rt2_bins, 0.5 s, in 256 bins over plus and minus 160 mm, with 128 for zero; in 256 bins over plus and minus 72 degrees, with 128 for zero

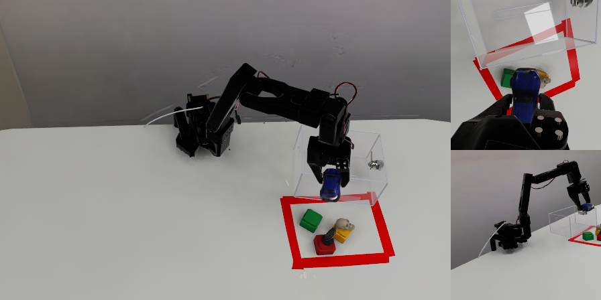R 181 185 122, 15 14 -98, 46 87 20, 30. Camera 528 -120 730, -58 18 -79, 22 97 6

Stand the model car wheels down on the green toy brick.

0 132 117 71 119 139 94 217
